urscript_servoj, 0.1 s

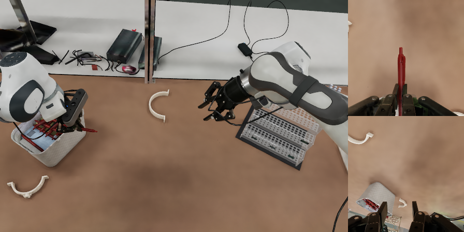R joints 10 0 10 -114 43 118 66, 512 -192 368, -6 61 -79, -92 -34 -19, 44. L joints 0 4 -25 -123 -15 132 94, 516 246 249, 1 -27 -96, -95 30 -9, 9. Camera -10 -6 1097, 57 -9 -82, -3 -100 9
servoj([0.1669, 0.0075, 0.1709, -1.9952, 0.7541, 2.0582, 1.1589]) # right
rq_move(127) # right
servoj([-0.0051, 0.0719, -0.4383, -2.1382, -0.2672, 2.2976, 1.6392]) # left
rq_move(230) # left

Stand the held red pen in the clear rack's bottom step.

servoj([0.1859, -0.0054, 0.1899, -2.0473, 0.8455, 2.1353, 1.2174]) # right
rq_move(126) # right
servoj([-0.0324, 0.1064, -0.4746, -2.1270, -0.4092, 2.3685, 1.5929]) # left
rq_move(255) # left
